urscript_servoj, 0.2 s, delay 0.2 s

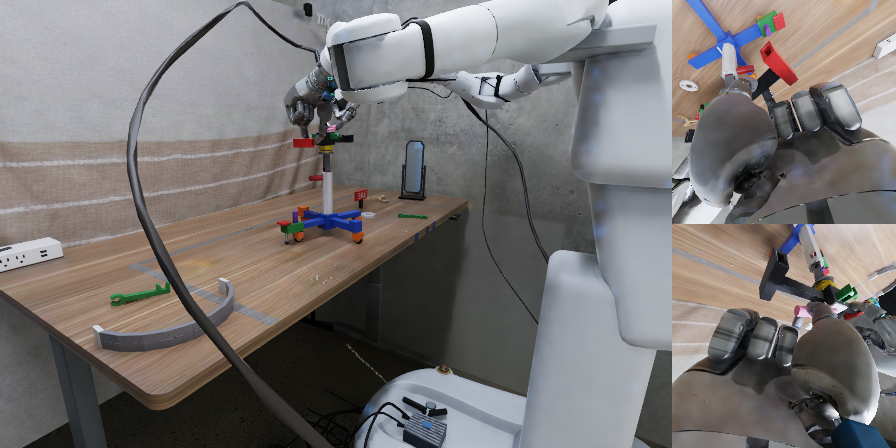R joints 8 -60 -58 -129 13 -47 25, 576 -37 314, 0 43 -90, -100 2 0, 13, tips -45 -151 231, -44 -169 230, -20 -142 134, 1 -143 131, 21 -149 123. L joints -5 55 62 -132 30 51 -57, 562 88 277, 1 1 -100, 100 6 1, 9, tips -61 156 215, -61 174 217, -32 149 122, -11 151 120, 9 157 112. Camera -16 916 329, 50 -82 -27, -85 -52 0
servoj([0.1337, -1.0436, -1.0145, -2.2512, 0.2225, -0.8240, 0.4418]) # right
rq_move(220) # right
set_thumb([-0.045, -0.151, 0.231]) # right
set_index([-0.044, -0.169, 0.230]) # right
set_middle([-0.020, -0.142, 0.134]) # right
set_ring([0.001, -0.143, 0.131]) # right
set_little([0.021, -0.149, 0.123]) # right
servoj([-0.0958, 0.9653, 1.0775, -2.3067, 0.5201, 0.8938, -0.9898]) # left
rq_move(231) # left
set_thumb([-0.061, 0.156, 0.215]) # left
set_index([-0.061, 0.174, 0.217]) # left
set_middle([-0.032, 0.149, 0.122]) # left
set_ring([-0.011, 0.151, 0.120]) # left
set_little([0.009, 0.157, 0.112]) # left

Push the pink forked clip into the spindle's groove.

servoj([0.1343, -1.0470, -1.0149, -2.2499, 0.2250, -0.8190, 0.4421]) # right
rq_move(255) # right
set_index([-0.044, -0.170, 0.230]) # right
servoj([-0.0924, 0.9614, 1.0755, -2.3127, 0.5160, 0.8879, -0.9854]) # left
rq_move(255) # left
